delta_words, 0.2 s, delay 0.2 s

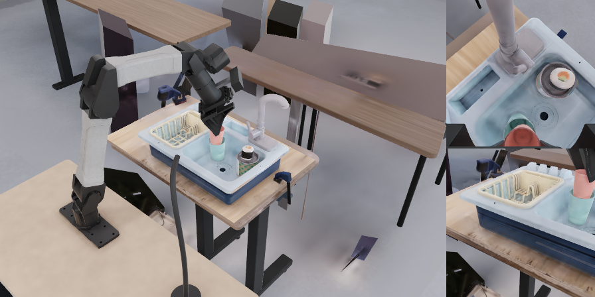R -21 739 1080, 49 87 1, 4 -2 -100, 41. Camera 881, 0 60 80, 100 0 0

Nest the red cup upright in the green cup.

R right 4 down 23 away 4 tipaway 0 close 15
